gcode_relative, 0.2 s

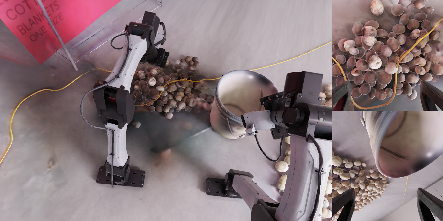R 187 -280 336, 50 -25 -83, 83 39 39, 78. L 462 137 241, 39 -12 -91, -24 -97 3, 83. Camera -124 42 848, 49 3 -87, 10 -100 2

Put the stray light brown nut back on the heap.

T1 G91 G1 X-0.3 Y0.3 Z0.3 A-0.2 B-0.1 C-0.1 S78.6
T2 G91 G1 X0.0 Y2.5 Z-0.6 A0.0 B0.3 C0.3 S83.5
